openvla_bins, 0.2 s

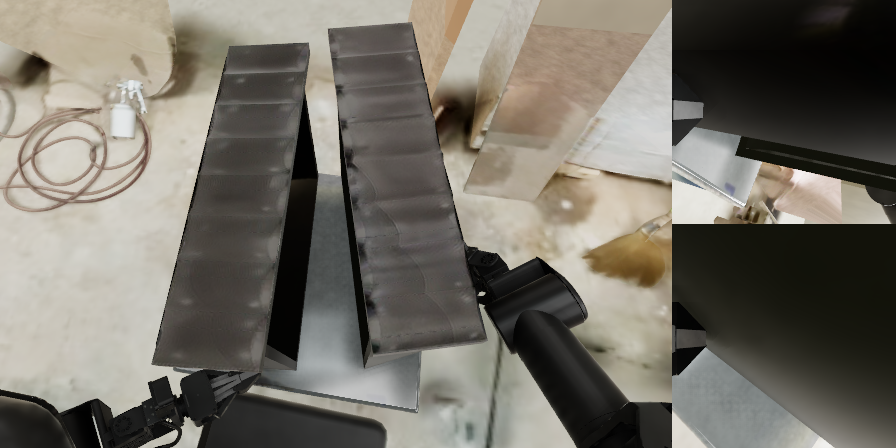R 163 82 846, -50 -7 86, 69 -63 35, 0. L -156 281 749, 87 -29 40, 46 76 -46, 0. Camera 872, -4 -40 -92

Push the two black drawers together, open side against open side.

112 131 127 128 130 133 0 131 118 132 128 126 122 0
